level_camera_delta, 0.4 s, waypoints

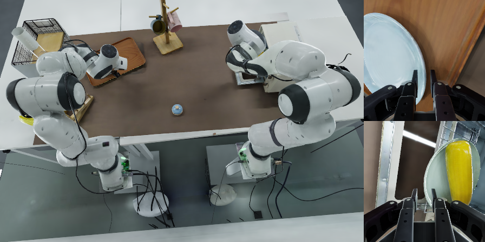R 380 936 733, 47 87 13, 83 -49 26, 26. L -459 1032 748, -31 90 31, 64 44 -64, 20. Camera 1065, -1 93 37, 100 2 0

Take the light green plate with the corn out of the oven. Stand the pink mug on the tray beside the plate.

R498503511502499502501 L560432486496528514507
